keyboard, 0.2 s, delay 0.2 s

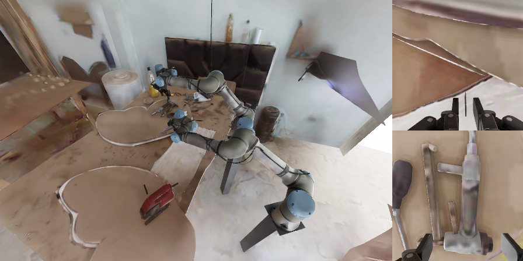R -301 826 1315, 3 100 4, -76 0 65, 87. L -164 994 920, -15 98 14, 66 -1 75, 22. Camera 1005, 0 70 72, 100 0 0

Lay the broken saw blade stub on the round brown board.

L> s1 x21
